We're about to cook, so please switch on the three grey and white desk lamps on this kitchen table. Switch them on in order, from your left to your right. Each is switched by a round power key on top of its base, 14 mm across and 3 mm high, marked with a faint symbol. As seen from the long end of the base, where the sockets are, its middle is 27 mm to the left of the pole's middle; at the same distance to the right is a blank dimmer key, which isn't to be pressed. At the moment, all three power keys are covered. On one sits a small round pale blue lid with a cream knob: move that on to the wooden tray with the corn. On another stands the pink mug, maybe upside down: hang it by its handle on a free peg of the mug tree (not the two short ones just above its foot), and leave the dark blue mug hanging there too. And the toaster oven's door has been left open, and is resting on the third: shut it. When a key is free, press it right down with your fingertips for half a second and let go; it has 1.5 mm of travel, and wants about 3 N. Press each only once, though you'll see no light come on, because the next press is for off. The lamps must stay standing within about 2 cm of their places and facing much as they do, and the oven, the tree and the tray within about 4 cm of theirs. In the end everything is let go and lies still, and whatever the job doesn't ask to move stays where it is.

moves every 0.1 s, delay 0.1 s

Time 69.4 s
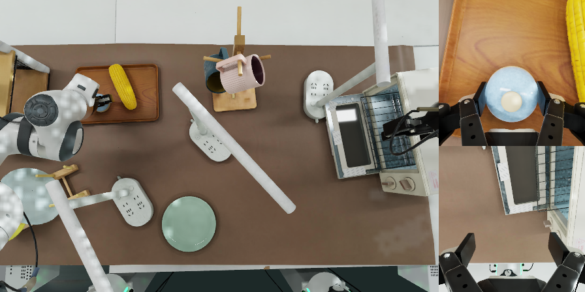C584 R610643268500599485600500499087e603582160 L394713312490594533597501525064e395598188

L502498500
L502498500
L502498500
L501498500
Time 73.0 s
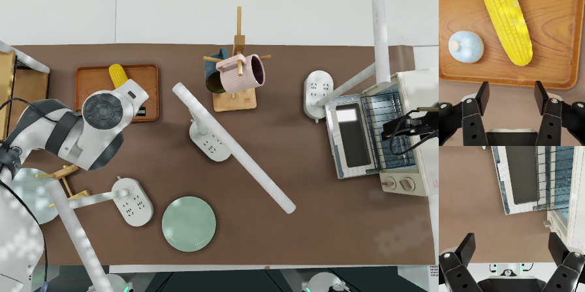C584 R610643268500599485600500499087e603582160 L424694298473593524596527504053e406591176

L518496478503506510500
L519495474504508510485
L519495472504510510485
L519495470504511511485
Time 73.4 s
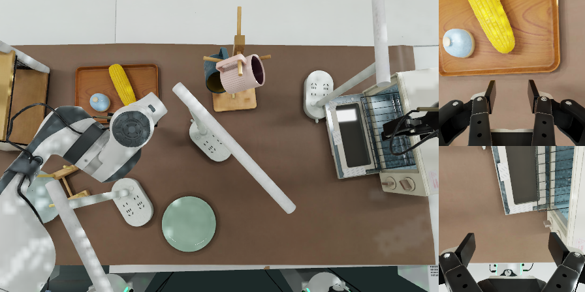C584 R610643268500599485600500499087e603582160 L432693292468591527594535494037e408589172

L524495468505514511484
L527493467505516512486
L522494473505513510486
L526494477505514510486
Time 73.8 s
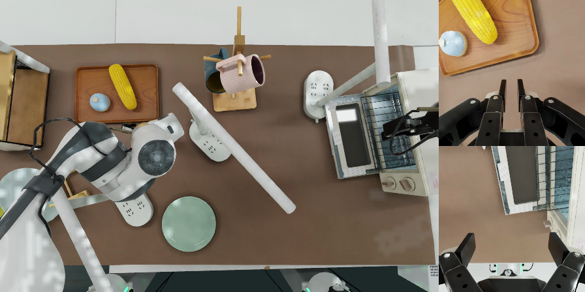C584 R610643268500599485600500499087e603582160 L441691283464587533588544480016e409586167

L530494482504516511487
L525495487504514510488
L531496490503516511500
L534495493502518512500
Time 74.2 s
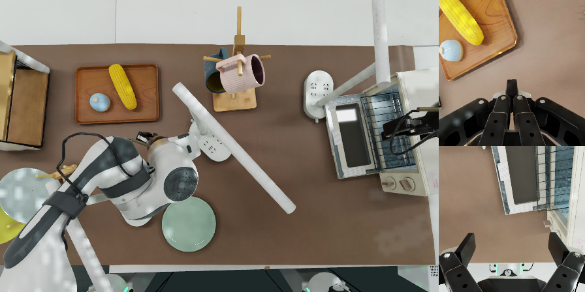C584 R610643268500599485600500499087e603582160 L451690277462584539580551469002e411585163

L529496496502515510500
L534498499502517511500
L539499503502518512490
L534500506502516510498
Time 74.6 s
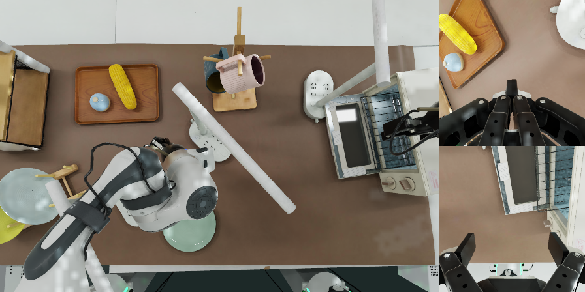C584 R610643268500599485600500499087e603582160 L459689273461581544571557458002e413585162

L540506509502516510498
L544512512502517511500
L537513514502514509500
L537521517501513509500
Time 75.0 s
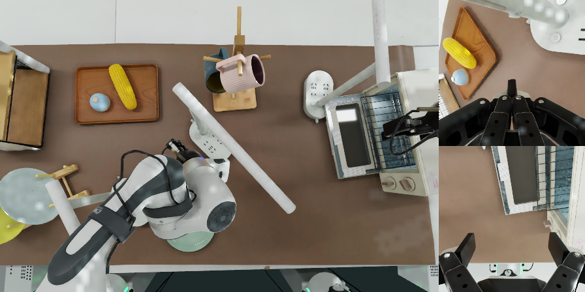C584 R610643268500599485600500499087e603582160 L468688272461578550558563447000e416586163

L534525520501511508500
L529524520502509507500
L524525520502507505500
L520524519502505504500
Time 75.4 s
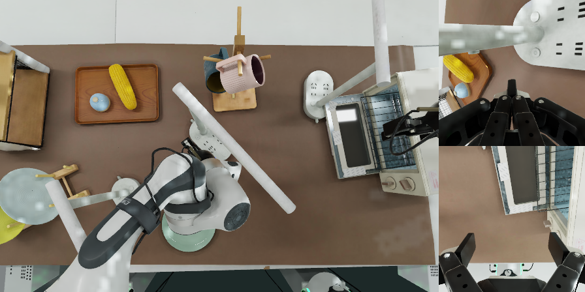C584 R610643268500599485600500499087e603582160 L476693273461576553547566441000e420590168

L516520518502504503500
L512518516502503503500
L509516514503502502500
L508515513503502502500
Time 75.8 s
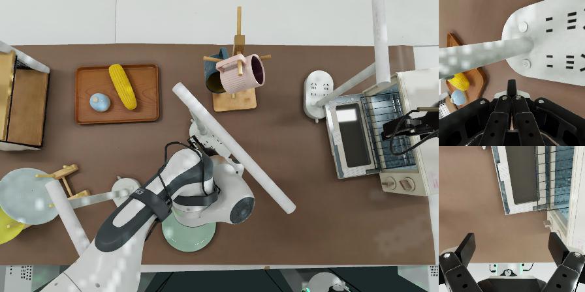C584 R610643268500599485600500499087e603582160 L479699275461575553544566439000e423593173

L507513512504502502500
L507513512504502501500
L506514512504502501500
L506514512504501501500
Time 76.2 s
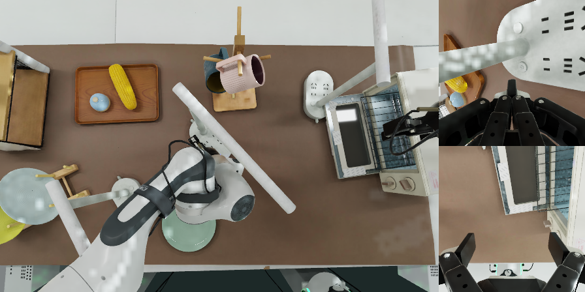C584 R610643268500599485600500499087e603582160 L479702276461575553543566438000e424595175

L507512512504501500500
L508509512505501500500
L509507512505501500500
L509506511505501499500
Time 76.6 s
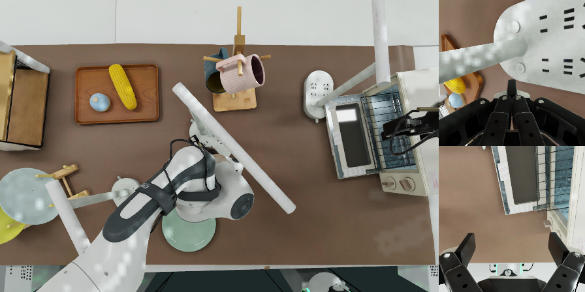C584 R610643268500599485600500499087e603582160 L479703276460575552542566438000e424595176

L508506511505501499500
L508506510505501499500
L508507509504501499500
L507506506
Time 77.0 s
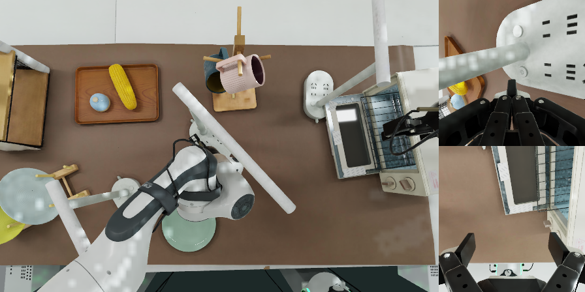C584 R610643268500599485600500499087e603582160 L479703277460574554542567439000e425596176

L504504504
L502501502
L500498501
L499497500
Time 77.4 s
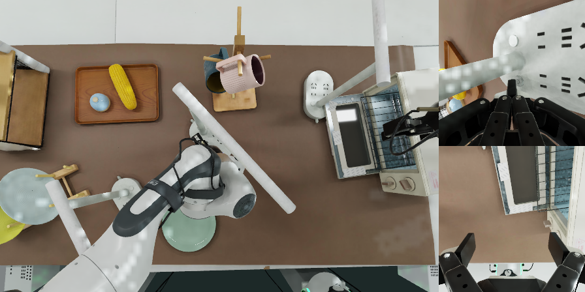C584 R610643268500599485600500499087e603582160 L481706279461573556542568440000e426597178

L498497499
L498498498
L498498498
L498498498
L498498498
L498498498
L498498498
L498498498
L498499498
L498499498
L498500498
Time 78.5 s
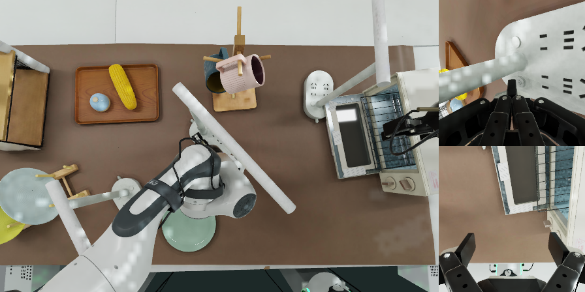C584 R610643268500599485600500499087e603582160 L482705279461573556542568440000e426597177

L498500498
L498501498
L498500499
L499500499
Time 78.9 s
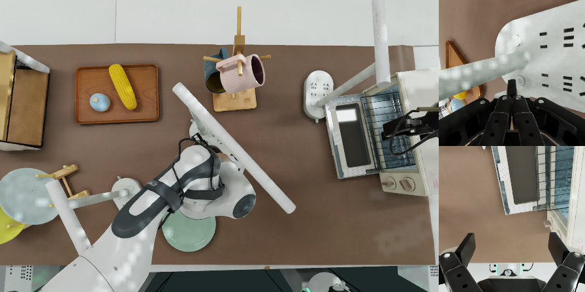C584 R610643268500599485600500499087e603582160 L481705279461573556542568440000e426597177

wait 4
L500503500
L499505499
L500508499
L500509500
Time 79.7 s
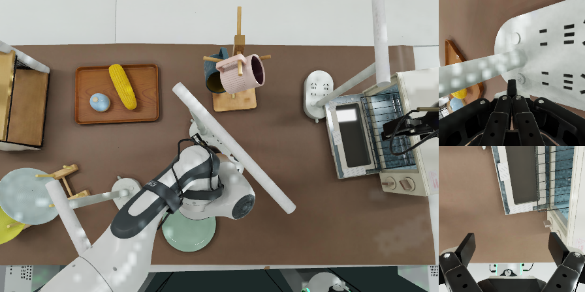C584 R610643268500599485600500499087e603582160 L481705279461573556542568440000e426597177

L501510501
L501511501
L502513502
L502514502
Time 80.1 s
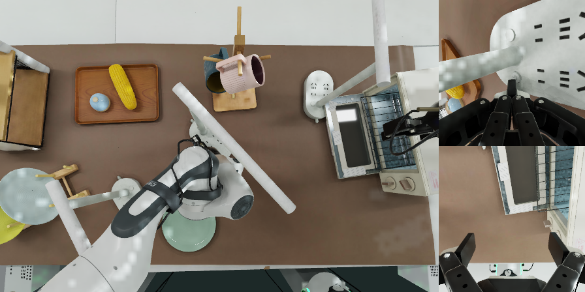C584 R610643268500599485600500499087e603582160 L480707278461573556541568439000e426597177

L502515502
L502518501
L502520501
L502522500
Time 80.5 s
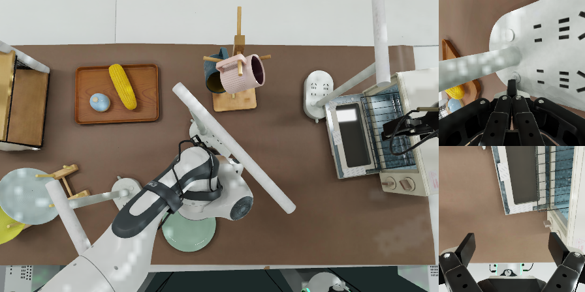C584 R610643268500599485600500499087e603582160 L480707278461573556541568440000e426597177

L502522500
L502522500
L502522500
L502522500
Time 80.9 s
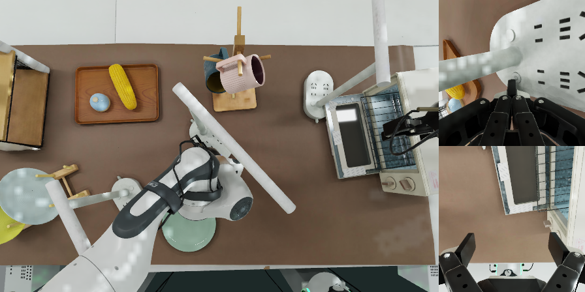C584 R610643268500599485600500499087e603582160 L480707278461573557541569440000e426597177

L502522500
L502522500
L502522500
L502522500
R498513499502498497500 L503509501
R495525498504497494500 L503496503
R492539496506495490494 L502488501
R490546491507494487494 L501481499
R489547487508494486494 L499476497
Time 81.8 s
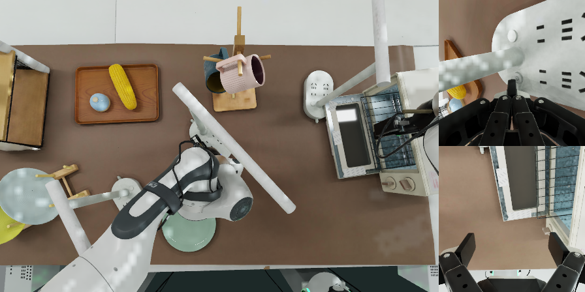C584 R608650270505599488600495502085e603581159 L480706278462572557541569441000e425596176

R489546485509494487479 L495469493498500499500
R490544484510494487479 L490465489497500498500
R491544485510494487480 L487462486497500498500
R494532486508496490495 L488470486497500498500
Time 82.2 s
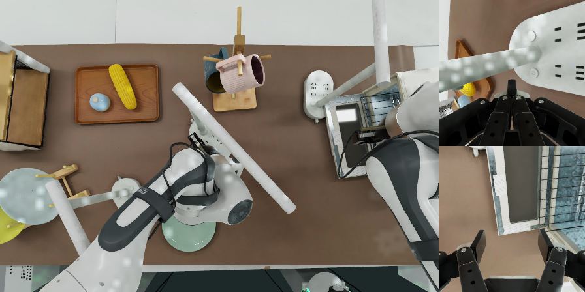C584 R605663270516598495598484507066e601580155 L480698279463572559542569442000e423594174

R493533489508495490481 L487469487497501498500
R493534492509495490480 L485468488496501498500
R491539494510494489481 L483464490496501497500
R492531493508495491495 L487471491496501497500
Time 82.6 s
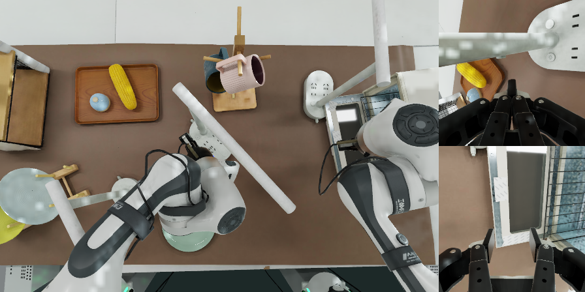C584 R602677268528596504595472511044e600579152 L475686277464572559543569442000e418588166

R490532494507495491481 L485469492496500497527
R489533497508494490481 L484468493496500497527
R487539500509493489482 L482465494496500497526
R488534500507495491500 L486472495496501497514
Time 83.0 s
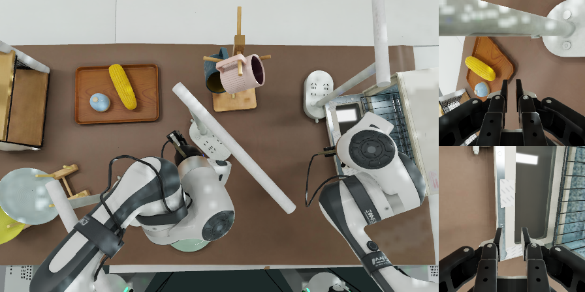C584 R600687267537592512591462514024e599580152 L470675276466574558545567441019e413584159

R485536503505495490480 L486471496496501497531
R483537507504495487480 L485470497496501496530
R480539510504495485481 L484468498496501496529
R482540507503495481493 L483464500496500496537
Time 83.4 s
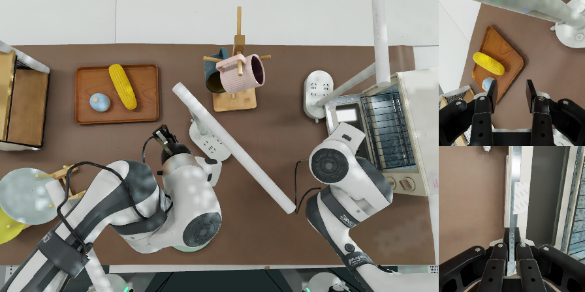C584 R596697267546587518585451517005e597581157 L464666277467575557547566441046e410582153

R488537504501496478500 L482463500496500496525
R497525492502495476500 L486468500496500496531
R501514483503494478500 L491474500496501497519
R503504483504494483500 L496484499497501498510
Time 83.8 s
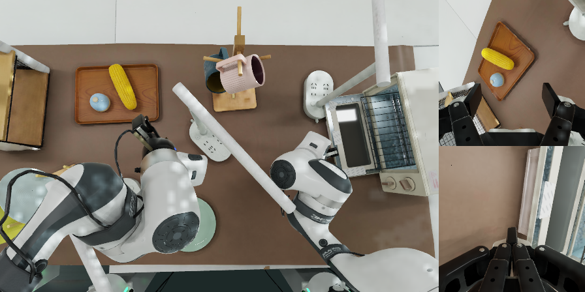C584 R593708264563575521572434522001e593584166 L458655278469577557549564440081e407580148

R505499480504495488500 L502492499497501499500
R507496479504495491500 L504498498496501499500
R508495479504496492500 L505501498496501499500
R507494480505496493500 L505501498496501499500
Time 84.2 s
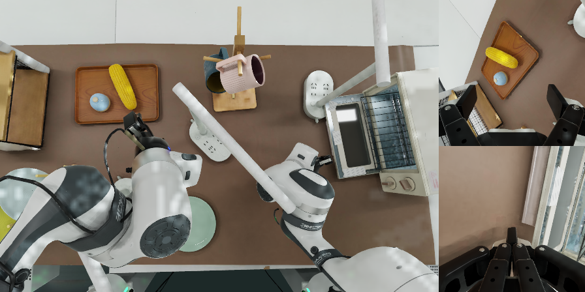C584 R594711259570566525562425524001e590585167 L456652278470576557549564441087e406580146

R506492482505496494500 L505501498496501499500
R506493486504496495500 L505501499496501499500
R506493488504497496500 L504499500497500499500
R507494490504497496500 L503498501
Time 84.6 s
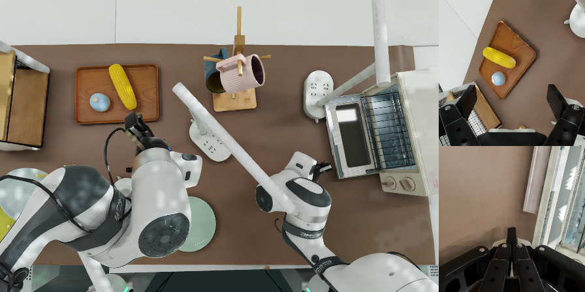C584 R596712255573563527558422524001e590585166 L457652277471578556549562439087e406580146

R507495491504497496500 L502499502
R506495492504497497500 L502500502
R504494494503498498500 L502502502
R502493496503498498500 L503503502
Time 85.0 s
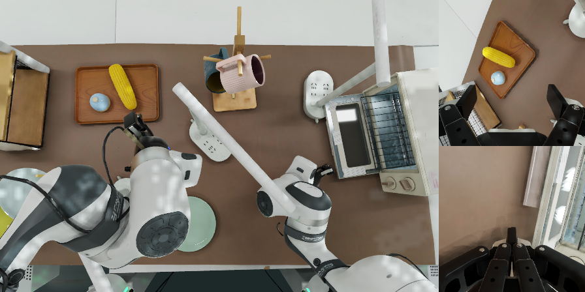C584 R598713253574561529556421525001e590584165 L457651277471578555550561438087e406580146

R501492498503498498500 L503503501
R501492498504498499500 L503502501
R500492498504498499500 L502501501
R500492498503498499500
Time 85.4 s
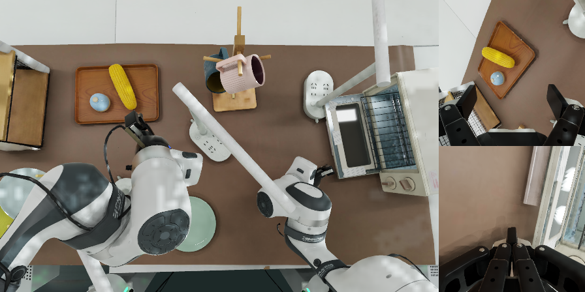C584 R598713252574560529555420524001e590584165 L457652277471579554550561438087e406580146

R500493498503498499500
R500494498
R501496499
hold
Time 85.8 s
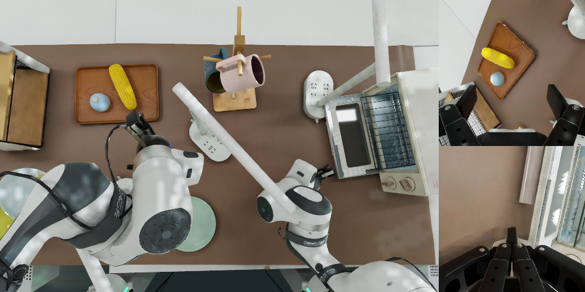C584 R598711252574559532554419523001e591584163 L458652278471579554550561438087e406580147

hold
R501502501
R500502501
R500502501
R500502501
R500502501
R500502501
R500502501
R500502501
R500502501
R499502501
R499502501
R499502501
R499502501
R499501502
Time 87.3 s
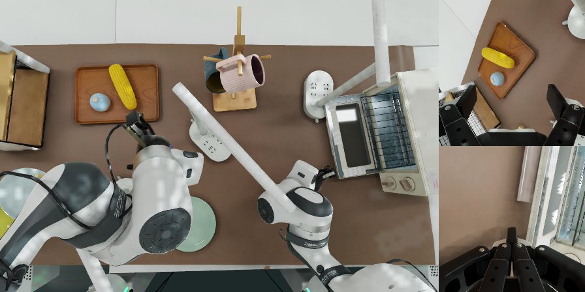C584 R598711251574559532554419523001e591583162 L458652278471579554550561438087e406580147

R499501502
R499500502
R499500502
hold
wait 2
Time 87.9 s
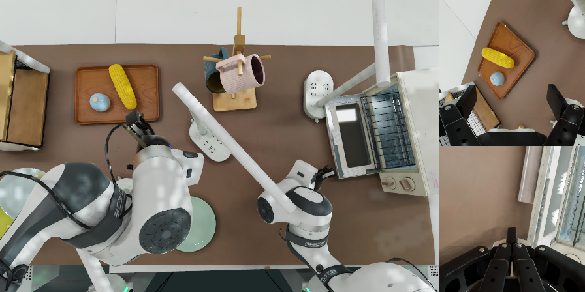C584 R598711252574559532554419523001e591583163 L458652278471579554550561438087e406580147

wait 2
R505501502
R510502504
R514504506
R516505507
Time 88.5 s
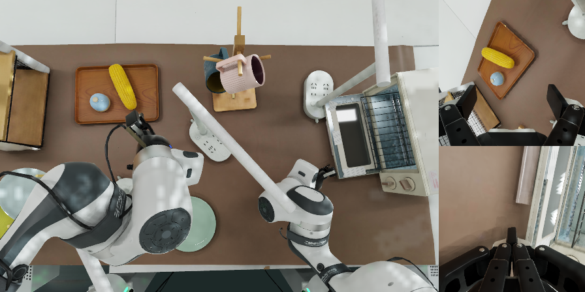C584 R599711253575558532553418523001e591584163 L458652278471579554550561438087e406580147

R513501505500500500500
R510496503500501499500
R507488502501501497500
R507480502502501495500
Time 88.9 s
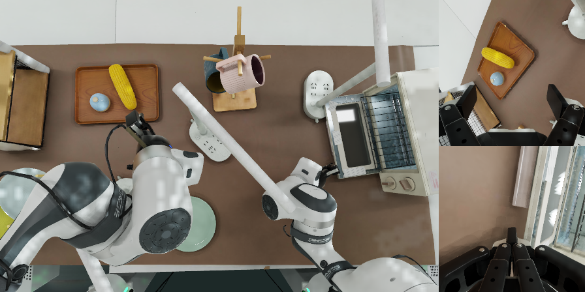C584 R602712254575558533553418523001e591584164 L458652278471579554550561438087e406580147

R509470501503501492500
R510462500504500490500
R510457499504500489500
R511453498505500489500
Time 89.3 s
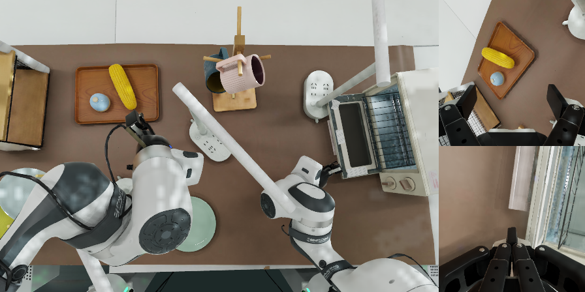C584 R604707255578553533548415521001e591584164 L458652278471579554550561438087e406580147

R513452498505499489500
R515452498505499489500
R518453497504499489500
R520455495503499490500
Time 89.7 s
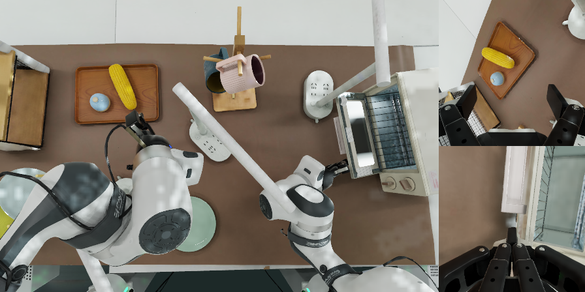C584 R607695257584541536538409515001e591583160 L458652277471579554550561438087e406580147

R523458495502499491500
R526460494501499491500
R531462493500499492500
R535465493500499494500
